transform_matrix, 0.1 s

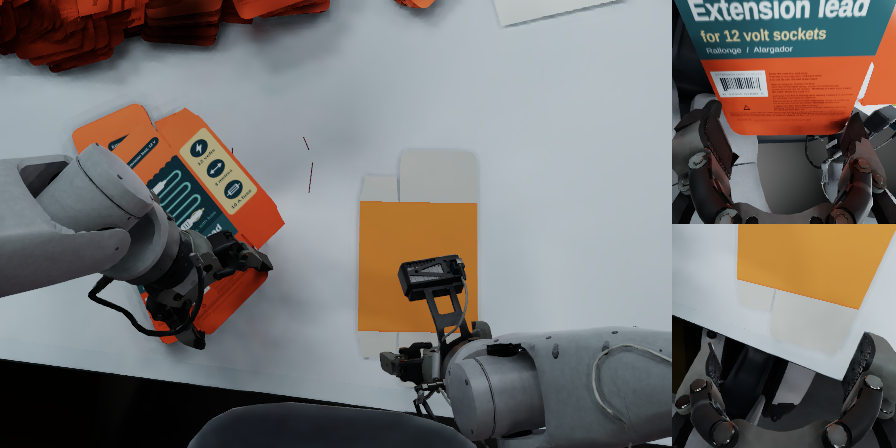R 273 -104 78, 19 26 -95, 31 -93 -19, 112. L 295 124 203, -16 -46 -87, 76 -62 19, 95. Camera 193 -2 1316, 17 2 -98, 13 -99 0
right matrix: 0.931 0.310 0.192 0.273 0.257 -0.932 0.256 -0.104 0.258 -0.189 -0.947 0.078; gripper: 0.112
left matrix: 0.629 0.760 -0.164 0.295 0.633 -0.623 -0.459 0.124 -0.451 0.185 -0.873 0.203; gripper: 0.095

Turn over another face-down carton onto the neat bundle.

right matrix: 0.985 0.154 0.075 0.268 0.147 -0.984 0.097 -0.098 0.089 -0.084 -0.992 0.067; gripper: 0.113
left matrix: 0.734 0.668 -0.123 0.287 0.622 -0.734 -0.272 0.149 -0.272 0.123 -0.954 0.147; gripper: 0.080
